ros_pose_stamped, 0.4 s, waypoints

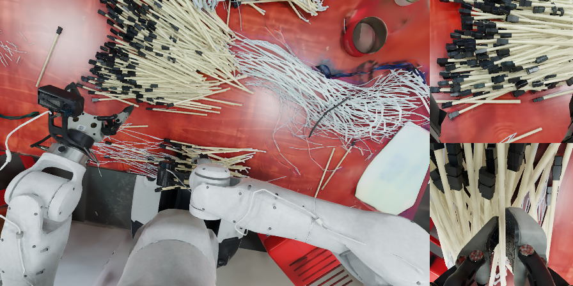R 182 -3 49, -12 15 -98, 99 6 -11, 5. L 352 246 179, 80 -11 -59, -14 -99 0, 120. Camera 403 -7 722, -21 -4 -98, 19 -98 0
right_pose: {position: {x: 0.1821, y: -0.0032, z: 0.0493}, orientation: {x: -0.684, y: -0.724, z: -0.014, w: 0.094}}
right_gripper: {position: 0.0052}
left_pose: {position: {x: 0.3523, y: 0.2460, z: 0.1792}, orientation: {x: 0.890, y: -0.065, z: 0.449, w: 0.032}}
left_gripper: {position: 0.1202}

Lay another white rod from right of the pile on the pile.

right_pose: {position: {x: 0.1825, y: -0.0083, z: 0.0591}, orientation: {x: -0.692, y: -0.716, z: -0.017, w: 0.091}}
right_gripper: {position: 0.0181}
